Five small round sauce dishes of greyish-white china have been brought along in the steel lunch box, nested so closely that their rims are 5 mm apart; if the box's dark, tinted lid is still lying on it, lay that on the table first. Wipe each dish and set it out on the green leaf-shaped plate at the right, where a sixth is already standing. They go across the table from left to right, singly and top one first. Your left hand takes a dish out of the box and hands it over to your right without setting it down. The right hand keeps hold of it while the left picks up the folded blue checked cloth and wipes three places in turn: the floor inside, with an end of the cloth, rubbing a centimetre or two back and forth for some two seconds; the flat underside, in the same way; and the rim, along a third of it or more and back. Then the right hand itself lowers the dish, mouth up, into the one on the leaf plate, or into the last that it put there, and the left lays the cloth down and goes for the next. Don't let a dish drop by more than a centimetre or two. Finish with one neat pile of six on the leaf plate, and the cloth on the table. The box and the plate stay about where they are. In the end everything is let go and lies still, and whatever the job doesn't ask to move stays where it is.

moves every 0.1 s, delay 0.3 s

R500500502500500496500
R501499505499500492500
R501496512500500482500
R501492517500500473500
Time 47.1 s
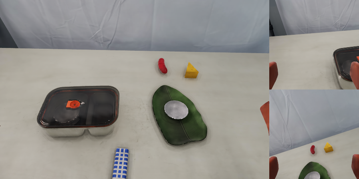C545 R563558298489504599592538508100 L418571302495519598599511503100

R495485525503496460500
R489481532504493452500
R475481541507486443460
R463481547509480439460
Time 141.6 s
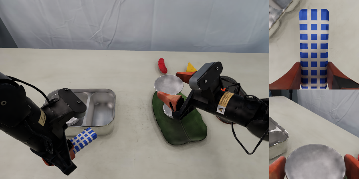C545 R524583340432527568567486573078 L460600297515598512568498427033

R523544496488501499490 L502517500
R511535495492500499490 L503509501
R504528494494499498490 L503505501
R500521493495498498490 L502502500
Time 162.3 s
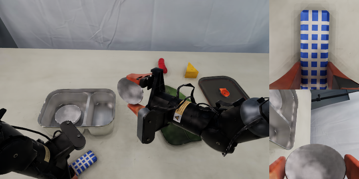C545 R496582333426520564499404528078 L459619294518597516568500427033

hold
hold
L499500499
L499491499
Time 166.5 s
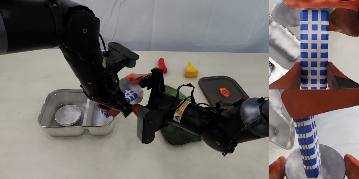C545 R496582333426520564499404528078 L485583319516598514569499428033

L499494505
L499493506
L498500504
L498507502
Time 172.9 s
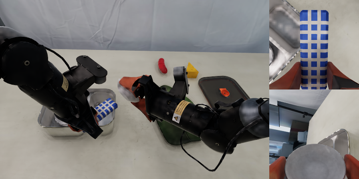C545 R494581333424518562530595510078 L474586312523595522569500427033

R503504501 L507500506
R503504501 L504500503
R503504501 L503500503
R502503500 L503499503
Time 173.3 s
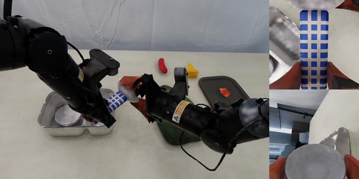C545 R494581333424518562528596507078 L479586317523595522569500427033

R502503500 L503499502
R502502500 L503499502
R501502500 L502499502
L502499502
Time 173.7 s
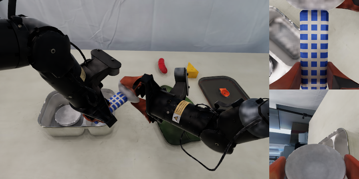C545 R495581333424519563528596506078 L479586317523595521569499428033

L501499502
L501499501
hold
hold
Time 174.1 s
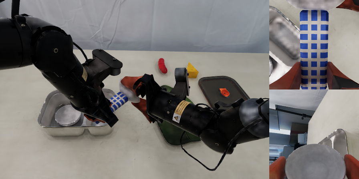C545 R495581333425519563529596506078 L480586317522595521569500428033

L502503501
L503506502
L504509502
L504512502
R498498499 L502506501
R498498499 L499500500
R498498499 L497495500
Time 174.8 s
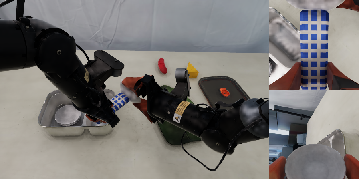C545 R496582334425520564530595505078 L480587317522595521569500428033

R499498499 L496492499
R499498499 L495489499
L494487499
L496493500
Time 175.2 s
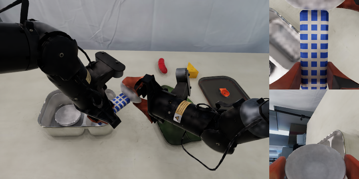C545 R496582334426520564530595505078 L481588317522595521569500428033

L498500501
L500505502
L501508502
L501511502
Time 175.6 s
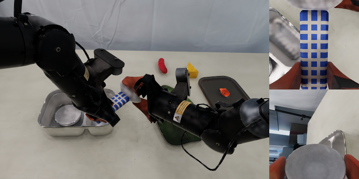C545 R496582334425519564529595505078 L480586317522595520569500428033

L502513503
L500507502
L499500501
L497495500
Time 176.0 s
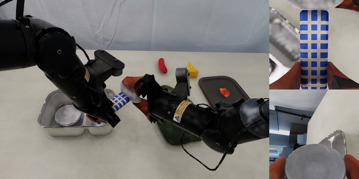C545 R496582334425519564529595505078 L480587317522595521569500428033

L496492500
L495489499
L495487499
L497493500
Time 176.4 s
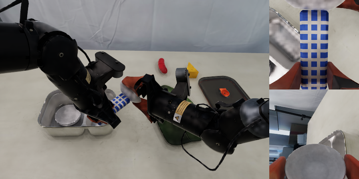C545 R496582334425519564529595505078 L481588317522595521569500428033

L498500501
L500505502
L501508502
L501511503
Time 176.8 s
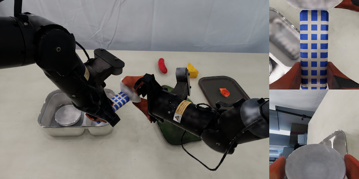C545 R496581333425519564529596505078 L480586317522595520569500428033

L502513503
L497511498
L492508494
R500501500501500499490 L484505486
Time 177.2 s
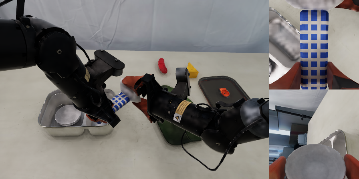C545 R496581333425519564529596505078 L480587317522595521569500428033

R500501501502500498490 L476502479
R501501502512498491490 L474497480
R502501502520496484490 L475494484
R502500502534493473490 L479490492
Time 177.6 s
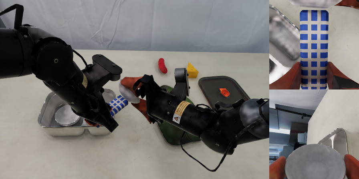C545 R495582333425519563529595506078 L479589315523595522569500428033

R502501502542491465490 L482489496
R502501503551490459490 L484488499497500501490
R503501504555489455490 L487486501
R503501504555489455490 L490488500
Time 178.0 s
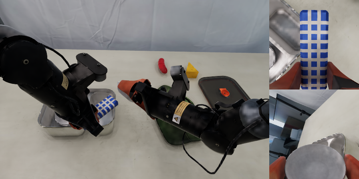C545 R495582332424519562546583531078 L473585313523594523569501428033

R503501504553489457490 L492492498
R503501504545491464490 L495497498
R503501505537493470490 L497500498497500502490
R503500505524496481490 L501502501496500502490
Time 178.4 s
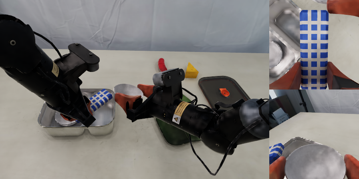C545 R494582332424520562565523572078 L470581314523595523569500428033

R504500505513499489490 L504505503495500503490
R504500505505501496490 L505507505495500504490
R503500505 L505508504495500504490
R503500505 L504507502495500504490
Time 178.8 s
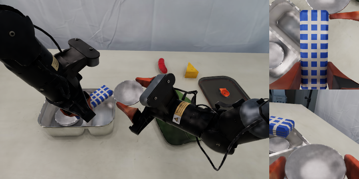C545 R494582332424520562556474578078 L471579316523595523569500428033

R503500505 L501507501496500504490
R503500505 L499506498496500503490
R503500504 L497506497497500503490
R502500504 L496505496497500502490
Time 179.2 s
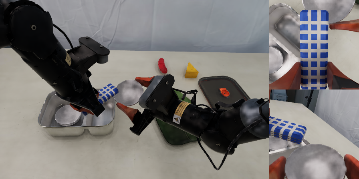C545 R494582332424520562555470578078 L474580318521596520569500428033

R501500502 L496505495497500502490
L496505495497500502490
L495504496498500502490
L496504497
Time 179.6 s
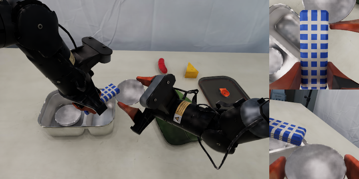C545 R495582333425520563556470577078 L474580319520596519569500428033

L497503497
L498503498
L498503498
L498502499
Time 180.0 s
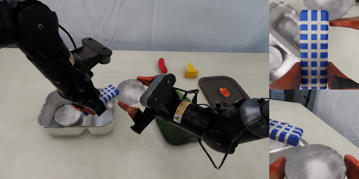C545 R495582333425520563556470577078 L474581318520596518569499428033

hold
hold
hold
hold
L500504501
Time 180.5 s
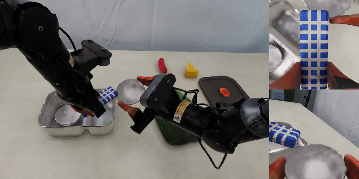C545 R495582333425520563556470577078 L473581318519597517569499428033

L501508502499501500490
L502511503
L503512505
L504508507
L505503509
L508499514
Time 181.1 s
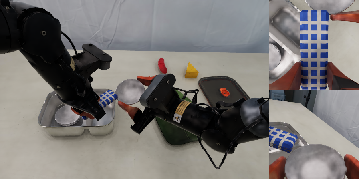C545 R495582333425520563556470577078 L473584317518597515569499428033

R499497500 L512495519
R498496499 L516491524
R496496497 L518490526
R496496497 L520490526
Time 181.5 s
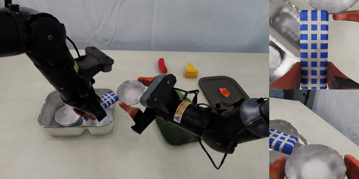C545 R496583334426522564557470576078 L473586319517597515568499427033

R496497497 L520490523
R497497498 L519492520
R498497498 L517493517
R499497499 L513496513
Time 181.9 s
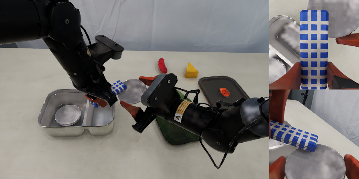C545 R497583334427522564558470576078 L479583327518597516568500427033

R499498500 L510497509
R499498500 L505500503
R500498500 L501502498
L495506491
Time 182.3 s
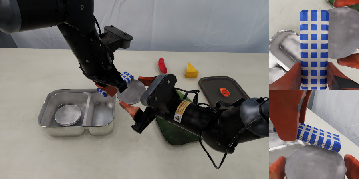C545 R496583334426521564557471577078 L483580333519597516569499427033

L490508486
R501499502 L484511479
R503499503 L481513475
R503499503 L480514471497501502490
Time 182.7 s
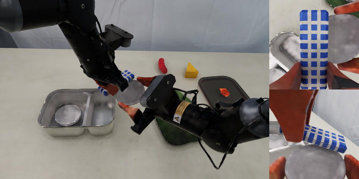C545 R495583333425521562556470577078 L483580333519597517569499428033

R503499503 L482514471
R503498503 L485513474
R502498503 L488511476
R502499502 L489508479
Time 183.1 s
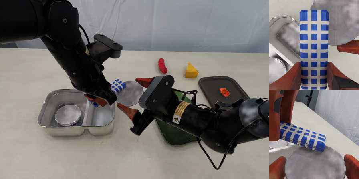C545 R495583332424521562555470578078 L477583325518597517569499428033

L489505481
R501500501 L488501482
R503504500 L488495484
R513509501495501498490 L488495483
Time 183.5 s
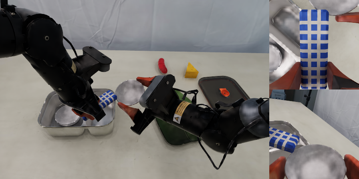C545 R495582333425520563556470577078 L472586317517597515570499428033

R523511502493502498490 L488498480
R537515502489503498490 L488508477500501499490
R547521500485504498490 L490516476
R556525500481504498490 L491525475500501500490
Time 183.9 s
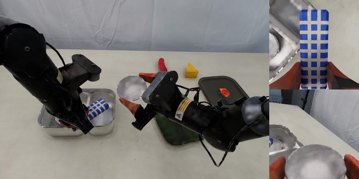C545 R497580335426518565559471575078 L467587311516598515569499428033

R561527501480505498490 L493531474
R562532500479505498490 L494535476
R561537499479504498490 L495536479502500499490
R554542498481504498490 L497533486
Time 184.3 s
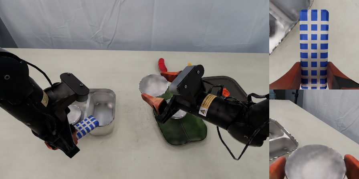C545 R514581338430524567564480574078 L462593302515598512568499427033

R548546497482503499490 L500529492
R533544497486502499490 L502521498
R523538497490501500490 L504516501
R510530496493499500490 L504508503
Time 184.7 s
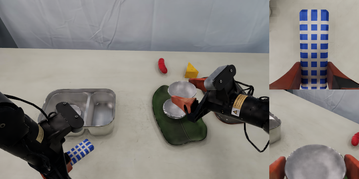C545 R534589340435535567570494571078 L458605294514598512568499427033

R503523496495498499490 L504504503
R499516495497498498490 L503501502
R498513494497498498490 L503501501
R498511494497498499490 L502501501
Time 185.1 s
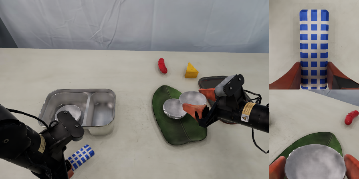C545 R542598341437540566572501569078 L458610294514598513568500427033

R498511494496498499490 L502501501
R498511494496498499490 L502500501
R498511494496499499490
R499510495497499499490
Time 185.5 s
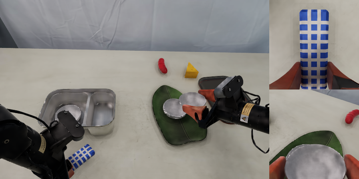C545 R542599341436540566572500570078 L458610294515598514568500427033

R499507496
R499505496
R500503497
R499503497
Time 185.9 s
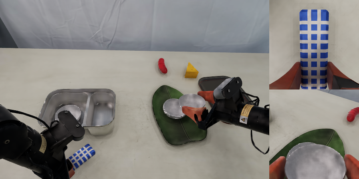C545 R542600340436541565571501570078 L459610294515598514568500427033

R499502498
R499501498
hold
hold
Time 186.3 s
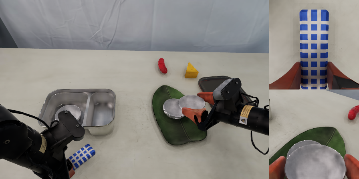C545 R542601340436542564571501570078 L459610294515598514568500427033

hold
hold
hold
R497500503
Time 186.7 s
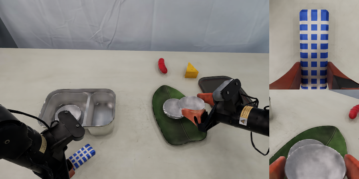C545 R541602339436543564571502571078 L459610294515598514568500427033

R493500505
R486502510 L500501500
R481503515
R480506519 L500506500
R481508520 L500511500
R488511516 L500516499
R494511512 L499519499499500501490
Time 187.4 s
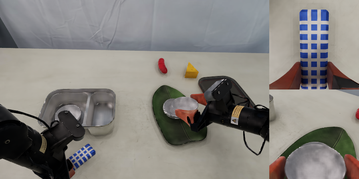C545 R536603341435544562570502572078 L459610294515598514568500427033

R499508509 L499519499
R499503508503501501490 L499517499
R500498508503501502490 L499512499
R500498507 L499507498
